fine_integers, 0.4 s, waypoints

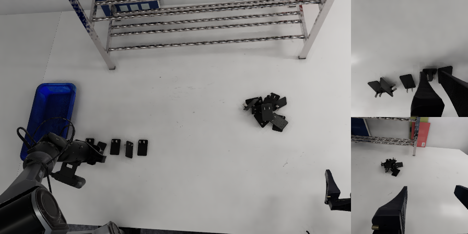R 171 -288 119, 92 6 -39, 9 -99 6, 100. L 246 393 24, 24 -7 -97, 30 95 1, 34. Camera 22 20 823, 39 14 -91, 4 -99 -14
17080,-28847,11936,26084,1736,17393,9980,24555,39326,2407,4365,28545,-442,3386

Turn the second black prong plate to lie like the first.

17081,-28848,11938,26083,1736,17393,9980,24543,39113,2216,4405,28481,-474,3329
